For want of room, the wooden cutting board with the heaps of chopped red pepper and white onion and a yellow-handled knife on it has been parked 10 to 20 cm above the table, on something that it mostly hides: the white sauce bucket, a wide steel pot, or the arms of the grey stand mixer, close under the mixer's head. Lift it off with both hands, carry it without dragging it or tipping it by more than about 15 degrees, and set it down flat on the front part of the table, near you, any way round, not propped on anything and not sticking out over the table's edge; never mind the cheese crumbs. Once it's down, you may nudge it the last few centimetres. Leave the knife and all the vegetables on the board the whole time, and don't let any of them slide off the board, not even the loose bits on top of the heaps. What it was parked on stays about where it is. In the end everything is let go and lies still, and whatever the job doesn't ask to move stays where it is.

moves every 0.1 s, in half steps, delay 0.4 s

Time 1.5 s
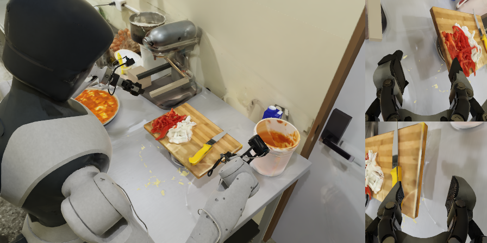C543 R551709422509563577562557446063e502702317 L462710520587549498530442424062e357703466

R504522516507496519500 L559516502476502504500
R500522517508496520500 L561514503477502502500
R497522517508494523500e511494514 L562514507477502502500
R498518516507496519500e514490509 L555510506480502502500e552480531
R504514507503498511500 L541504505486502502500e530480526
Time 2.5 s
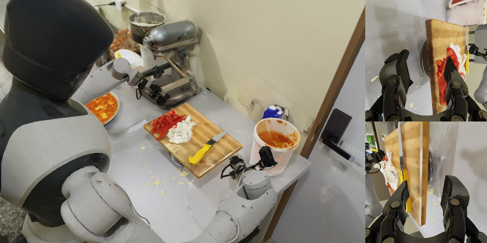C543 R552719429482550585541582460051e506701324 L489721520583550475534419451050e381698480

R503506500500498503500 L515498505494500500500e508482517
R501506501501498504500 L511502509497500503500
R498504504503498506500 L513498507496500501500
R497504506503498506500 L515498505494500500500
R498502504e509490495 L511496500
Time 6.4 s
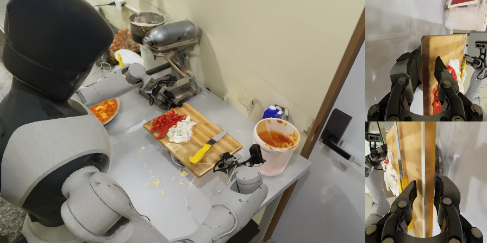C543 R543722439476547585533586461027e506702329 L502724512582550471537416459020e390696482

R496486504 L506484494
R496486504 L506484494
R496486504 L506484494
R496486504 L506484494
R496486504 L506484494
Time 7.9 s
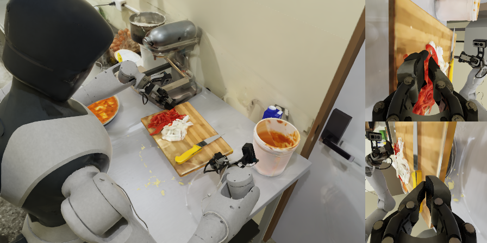C543 R532716431476545586534587464000e501703318 L494717503582548469533416458000e380699479

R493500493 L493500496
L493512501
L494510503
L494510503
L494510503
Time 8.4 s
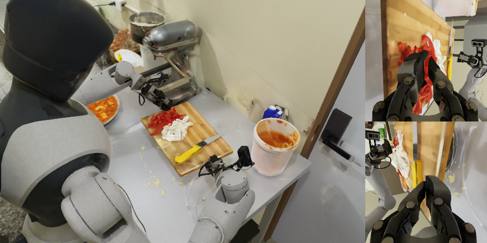C543 R530716430476545586534587464000e499703314 L493715501583547469532415457000e377700478

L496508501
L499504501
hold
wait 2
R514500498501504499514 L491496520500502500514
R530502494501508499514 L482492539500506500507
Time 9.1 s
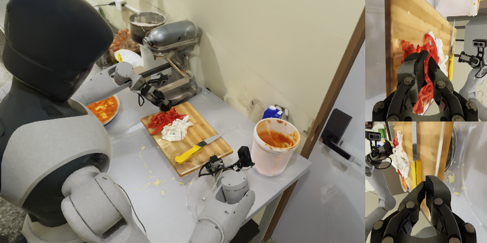C543 R531716429477545586534587463001e499703314 L492717501582548469533416458001e377699479

R544508497501512499531 L488488563501510499523
R549512503501516499522 L498486574503510497518
R535508505501512499513 L503490555501506499512
R527506508501508499521 L512498541500506497528e529464533
R528508512501508499519 L519506534500508497527e536462532
R525508512501508499511 L517510536501506501516
R518506510501506499500 L519502526501506499500
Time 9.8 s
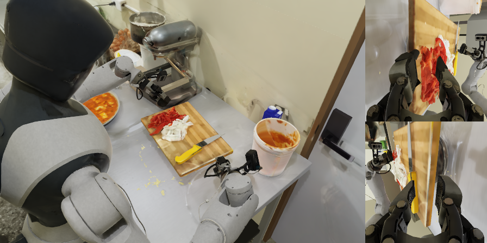C543 R539718429486545588531587461033e499703315 L488717514580548463531416456025e381694484

R510504507 L517496515
R507504507500502500500 L515498507
R507506507 L515500505501504499500e517478515
R507506507500502500500 L517500503e517474515
R507504507501504499500 L514498509
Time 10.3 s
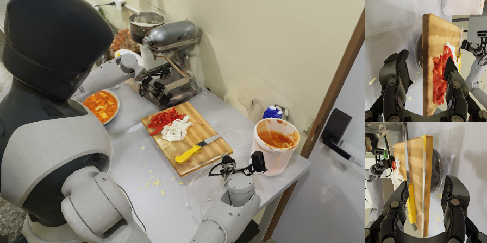C543 R545719431492544589530587460051e499704317 L491721521578548460528416455051e388688489

R505504509 L514496506501504499500
R504504507 L517496503
R504504507500502500500 L517496503
R501502504 L511494500
R497502503 L508490500e504488507
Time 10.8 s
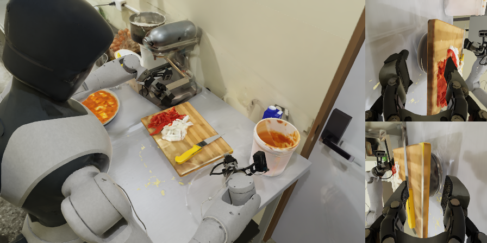C543 R547720432495544590529587459051e499705318 L493724522577548458527416454051e392685491

R497502503 L507490499e501488507
R497502503 L504490504
R497502503 L506488503
L507486502
L506490500
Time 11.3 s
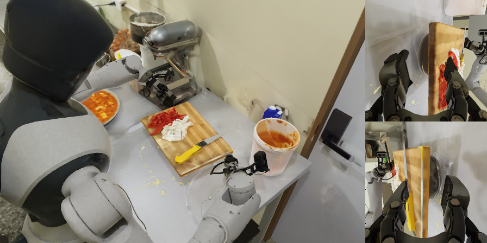C543 R548720433496544590529586459051e499705319 L494725522577548457527415454051e394684491

L504494499
L503496497
hold
hold
hold
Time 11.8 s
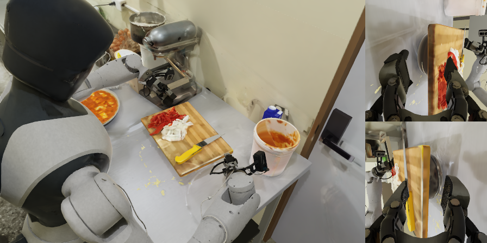C543 R548720433496544590529587459051e499705319 L494724523577548457526416453051e394683492

hold
R490510518 L512506483
R479520539 L525512465
R471522545500498503500 L524524453
R473518542 L518530452500504503500
R481514532 L512526466
R484510524 L508520473
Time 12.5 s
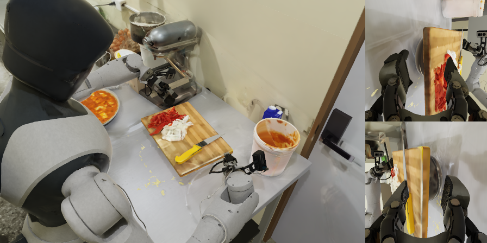C543 R546722437496544590529586459051e499706321 L498722520578547458525416453051e394683491

R491506514 L502518482
R496502510 L500516486
R498502504499500501460 L497514491499500501460
R499500501499500501460 L497514494499500501460
R500500500500500500462 L496512496499500501462
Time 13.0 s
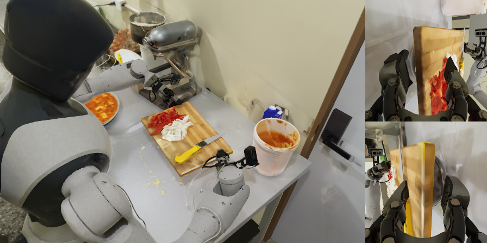C543 R541726444495544590529587459051e498708326 L502725513577547457525416452051e395686489

R497498500500498500471 L499504493497500500476e496496504
R497498500500498500471 L499502493497500500476
R497500500500498500471 L500500494500502500476
R497492500 L502492496
R497484500 L502482496
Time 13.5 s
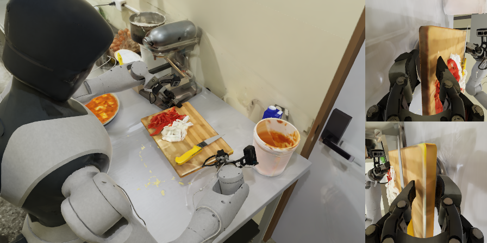C543 R542726445495545589528586458030e498708327 L502727513577548458526416453025e394687489

R499470501 L503468497
R500456503 L503456500
R501452504 L504454499
R501456504 L506458500
R500470503 L504472499
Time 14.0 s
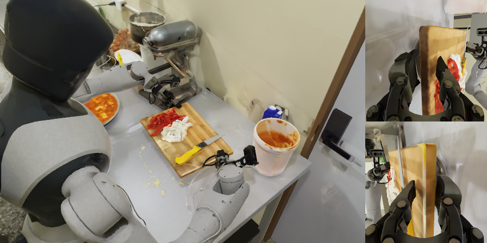C543 R541725444494546589528586457030e498707327 L501726512576549457527416453025e393686490

R500480503 L504482499
R498486504 L504488499
R498486504 L504488499
R500486503 L503488500
R500488503 L504488499
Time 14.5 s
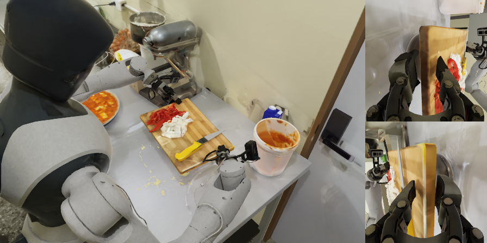C543 R541719444495546589528586457030e499707326 L501721512576549457527416453025e391686491

R498488504 L504488499
R498488504 L503488500
R490488496 L492488488
R481486485 L482488478500498497490
R470492471503496500490 L464496462
R460494464 L452500449496496498490
R456492459500494500490 L445500445
R454492458500494500490 L443500443497496500490
R459494462500494500490 L449500446
R457494461 L449502446497496500490
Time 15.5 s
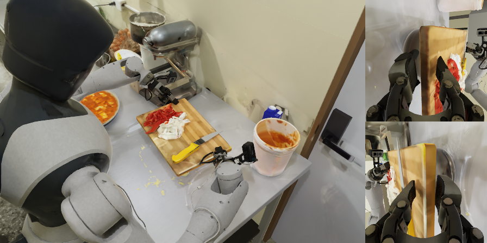C543 R535718438493545589529586459030e496707320 L494719505578548460527416453025e379688489

R454494458501494499490 L446502443
R456494459501494499490 L445502442496498501490
R456494459500494500490 L445502442496496501490
R454492458500494500490 L444502441e427492467
R456494459500494500490 L445502442497498500490e433490464
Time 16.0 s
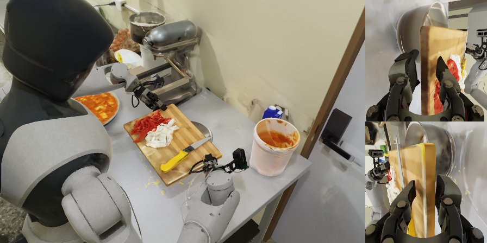C543 R526717429490545589530586460030e491706310 L482718495580548463528416454025e361689485

R456496459500494500490e461494465 L444504441497496500490
R454498458500494500490e456494465 L444506438496496501490
R458500465 L450506445
R460510466503494497490 L452516446496498498490
R459520462503494494490 L449528444497496497490
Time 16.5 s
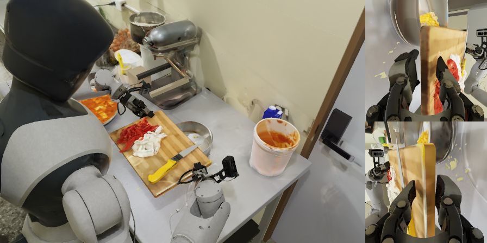C543 R516716418486546588532586460030e483704299 L469717483581547466530416455025e344686478

R465520469 L459528454
R474536481503498497490 L473542465499500499490
R481554485506498494490 L481558471500500494490
R483546488 L484550474e495514474
R492548497503500500490 L493552484496500501490
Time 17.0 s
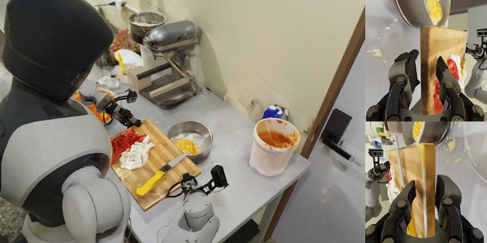C543 R507720409484546588535586462030e473701292 L458722472583546469531416456025e332682469

R501552504506500497490 L504556493499502496490
R500548503 L504550493
R504534507503500497490 L509536497497500497490
R507528510 L510528499500500497490
R505526509 L509528497500500497490
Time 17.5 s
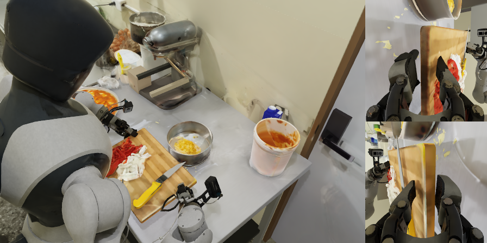C543 R505733407485543589539585465030e467701290 L455735470584544470528416453025e330684464

R504520507503500497490e494512514 L509520497
R503510506e491510511 L507510496
R501508504 L507506496
R503508506 L507506496
R501510504 L507508496
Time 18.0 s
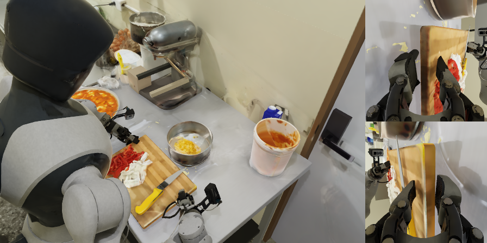C543 R506741408485543589540585466030e466703292 L457744471585544471527416452025e333689462

R501508504 L507508496
R501508504 L507508496
R501508504 L507508496
R501504504 L506504494e504510493
L504498496
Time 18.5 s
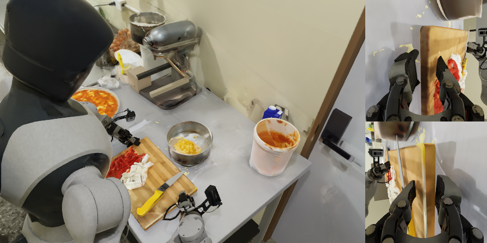C543 R506744409486543589540585466030e465705294 L457747471585544471527416452025e335691462

R498496504 L503496494
R497496503 L503496494
R497498503 L503496494
R497498503 L503496494
R497498503 L503496494
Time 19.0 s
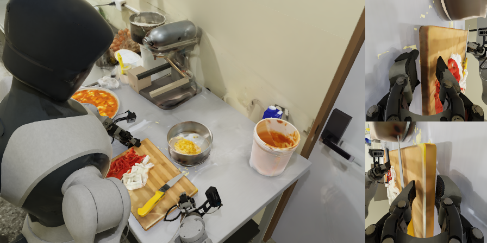C543 R507746409486543589540585466029e466705294 L458748471585544471527416452025e336692461

R497498503 L503496494
R497498503 L503496494
R499498501503500500514 L502496496497500497514
R500500500503500500505 L500498497497500497505
R504500493 L494500503
R512500486 L488502511
R517500481 L484502518
R523500478 L480506519
R526490475499500499507 L477498519500500503508
R523478475499500499508 L473490521500500503509
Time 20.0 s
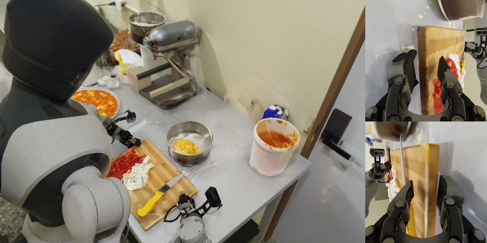C543 R507746408485541590540586468036e466705294 L457747472586542470525415453030e336692461

R523454475499502499525 L474462519499500501526
R521442472497502500521 L474444516499500501521
R518430478499500499528 L480432514500500503528
R515430483499500499518 L483432508500500503518
R509460489499500499511 L489462500499500501510e486482497
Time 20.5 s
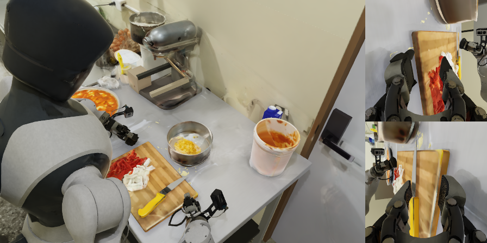C543 R512740403485541590540586468050e467703291 L453742478586541470524415453046e333688463

R504490493 L492496497e494498494
R503506494 L494508497
R504504496 L494508497
R504504496 L494508497
R504506496 L494508497
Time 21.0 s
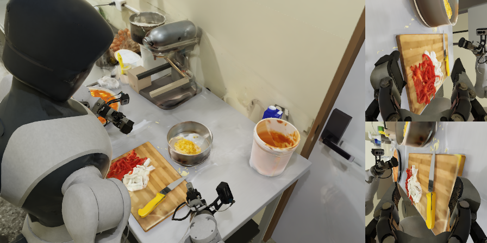C543 R514727401485540590541586469078e469699288 L451729480586541470524415452073e329681465

R503504497 L497506497
R503504497 L499504499
hold
hold
hold
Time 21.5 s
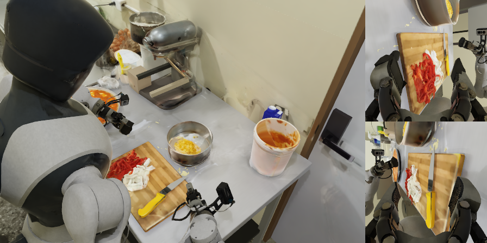C543 R514727401485541590541585468079e469699288 L451729480586542470525415453073e329681465

hold
hold
hold
hold
hold
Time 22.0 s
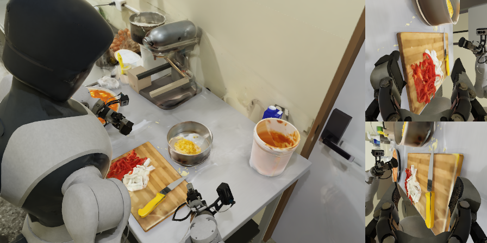C543 R514727400486541590541585468079e469699288 L450730480586542470525415453073e329681465

hold
hold
hold
hold
hold
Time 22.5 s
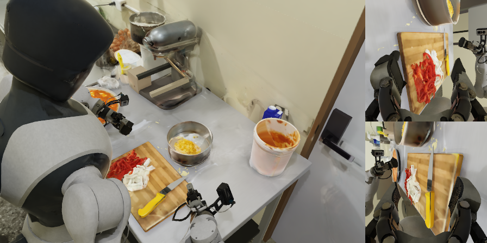C543 R514727400486541590541585468079e469699288 L450730480586542470525415453073e329681465

hold
hold
hold
hold
hold
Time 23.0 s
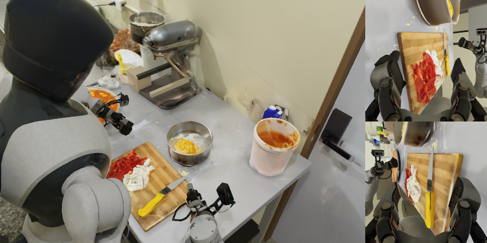C543 R514727400486541590541585468079e469699288 L450730480586542470525415453073e329681465

done
